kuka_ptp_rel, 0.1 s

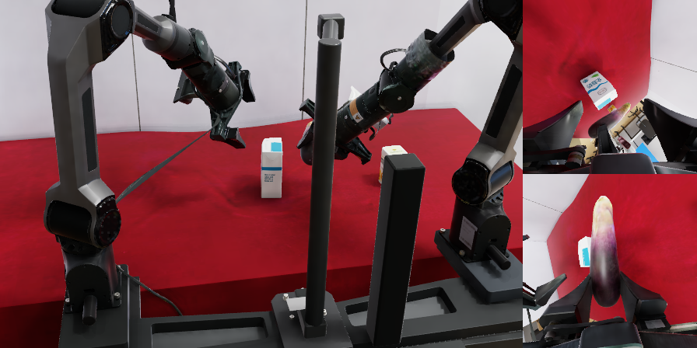R joints 33 83 -26 -39 -9 99, 259 -101 126, 49 50 -72, -23 -72 -66, 38. L joints -35 99 -62 -25 24 -78, 325 21 167, 35 -49 -80, 77 -33 55, 99. Camera -820 213 711, 85 -17 -50, -19 -98 0

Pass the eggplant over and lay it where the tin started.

R: PTP_REL {A1 -1.57, A2 1.41, A3 -0.32, A4 -1.88, A5 -5.36, A6 0.32}
R: GRIP(27.5)
L: PTP_REL {A1 -0.75, A2 -1.52, A3 2.04, A4 3.54, A5 -3.37, A6 -1.02}
L: GRIP(99.3)
